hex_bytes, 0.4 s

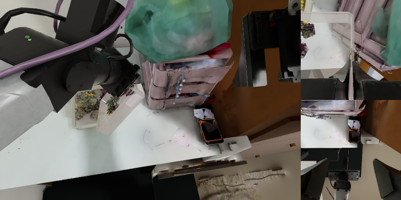R 220 245 189, -7 87 49, 99 -2 16, 87. L -8 357 245, 28 77 57, 62 -60 51, 3. Camera 564, 7 88 47, 100 -8 0

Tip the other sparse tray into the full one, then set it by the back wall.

8008008008008008000009DC7B575F6A659A619FFF
